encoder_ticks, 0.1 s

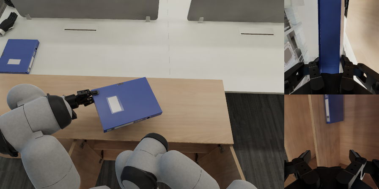R joints 54 70 23 -131 -112 95 55, 179 25 227, 85 -6 -53, 53 -3 85, 85. L joints 21 37 13 -119 -82 77 -158, 524 297 572, 34 -94 1, 0 -1 -100, 40. Camera 51 40 1504, 46 2 -89, 3 -100 0
2668,2840,2309,555,769,3129,2670,85,2292,2470,2200,694,1113,2929,248,40

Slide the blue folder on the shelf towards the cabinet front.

2668,2840,2309,555,769,3129,2670,85,2291,2466,2201,689,1112,2934,251,0
